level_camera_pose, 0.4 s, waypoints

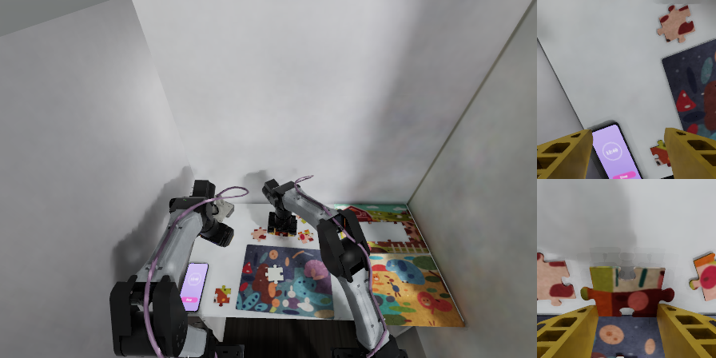R 29 778 486, -3 100 6, 99 3 -11, 49. L -186 670 415, 5 95 30, 91 8 -41, 60. Camera 821, -2 71 71, 100 3 0
R507694372497600506599503489049 L453668354505595530591508459060

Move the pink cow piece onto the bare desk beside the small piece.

R509701372499600501600501497042 L454664360508593536598500480061
